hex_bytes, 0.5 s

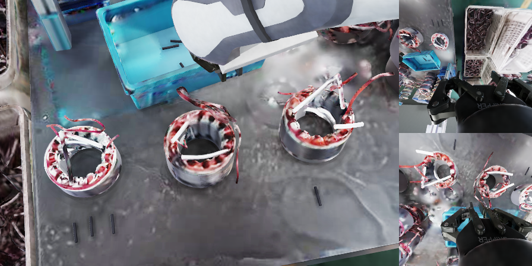R 26 710 469, 0 100 -3, -92 -2 -39, 24. L -426 462 250, -12 88 45, -97 -1 -24, 88. Camera 856, -3 89 45, 100 3 0

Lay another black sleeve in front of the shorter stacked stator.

5258DB7E47FA7B2762B9E800800800800800800000
